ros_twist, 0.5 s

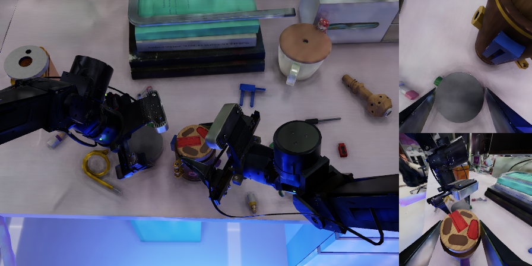R 305 11 89, 44 86 -26, 89 -45 0, 68. L 346 115 13, 15 -48 -87, -96 -29 0, 82. Camera 6 3 682, 48 1 -88, 0 -100 -1

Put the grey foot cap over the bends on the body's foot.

right_twist: {linear: {x: 0.000, y: 0.000, z: 0.000}, angular: {x: 0.00, y: 0.00, z: 0.00}}
right_gripper: {position: 0.026}
left_twist: {linear: {x: 0.000, y: 0.000, z: -0.001}, angular: {x: 0.00, y: 0.00, z: 0.01}}
left_gripper: {position: 0.067}
